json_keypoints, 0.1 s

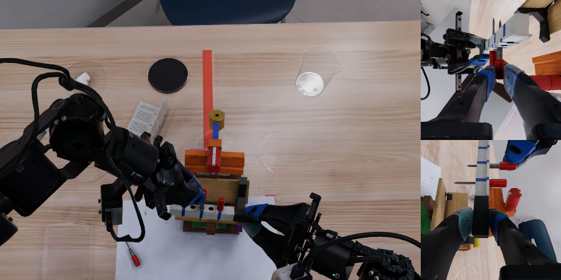R 228 -55 185, 48 85 -21, 59 -13 80, 15. L 255 14 218, -27 -69 -67, 81 22 -55, 8. Camera 125 2 814, 33 -1 -94, -3 -100 0
{"right": {"points": [170.6, -157.1, 210.7, 217.9, -52.6, 171.4, 238.3, -57.1, 199.1]}, "left": {"points": [287.4, 97.4, 297.8, 266.7, 17.2, 209.9, 244.1, 11.0, 225.4]}}

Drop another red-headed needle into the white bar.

{"right": {"points": [170.6, -157.1, 210.7, 222.3, -53.6, 177.3, 234.0, -56.3, 193.3]}, "left": {"points": [285.9, 97.5, 295.8, 261.7, 16.3, 210.2, 245.6, 11.9, 221.3]}}
